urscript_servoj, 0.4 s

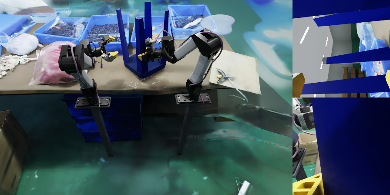R joints 39 80 29 44 -42 -4, 214 10 899, 14 98 -10, 99 -14 -2, 36. L joints 2 65 14 66 68 80, 245 166 945, 39 -92 10, 10 -6 -99, 94. Camera -757 -6 1520, 69 -1 -72, -3 -100 -1
servoj([0.6881, 1.4030, 0.5015, 0.7606, -0.7382, -0.0764]) # right
rq_move(158) # right
servoj([0.0385, 1.1298, 0.2465, 1.1483, 1.1933, 1.3893]) # left
rq_move(0) # left

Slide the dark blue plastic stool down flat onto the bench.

servoj([0.6866, 1.5190, 0.4547, 0.9746, -0.7637, -0.0753]) # right
rq_move(255) # right
